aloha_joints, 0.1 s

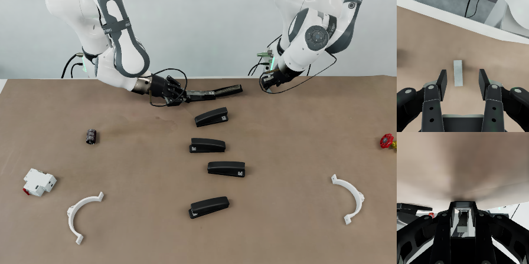R joints 2 1 34 -159 109 131 22, 254 -40 15, -7 84 -54, -100 -8 0, 29. L joints -43 -28 23 -167 -3 124 143, 215 285 34, -37 -11 -92, -31 95 1, 46. Camera 1038 -34 891, -58 3 -81, 3 100 2
[-0.746, -0.493, 0.396, -2.918, -0.058, 2.163, 2.504, 0.53, 0.033, 0.018, 0.600, -2.771, 1.904, 2.278, 0.388, 0.33]

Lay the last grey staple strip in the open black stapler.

[-0.771, -0.471, 0.415, -2.907, -0.104, 2.163, 2.514, 0.52, 0.033, 0.018, 0.600, -2.771, 1.904, 2.278, 0.388, 0.00]
